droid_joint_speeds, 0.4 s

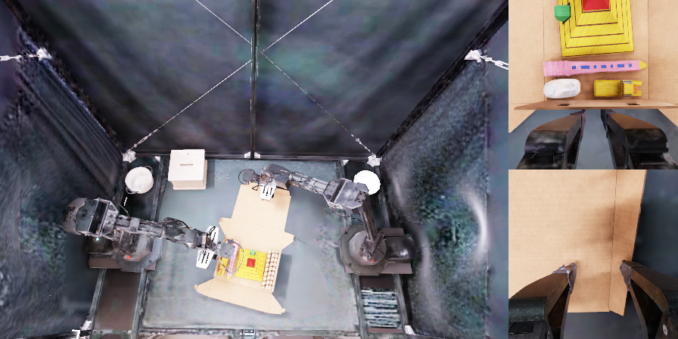R joints -33 29 -3 0 63 -20, 245 -79 30, 0 0 -100, 98 -22 0, 42. L joints -4 -7 42 -5 35 13, -31 132 80, -7 -32 -94, -97 24 -1, 16. Camera -224 7 1250, 43 -1 -90, 1 -100 2

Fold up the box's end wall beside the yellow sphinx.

[-0.01, -0.02, -0.03, 0.00, 0.05, 0.00, 0.39, -0.05, -0.13, 0.04, 0.09, 0.13, -0.25, 0.32]
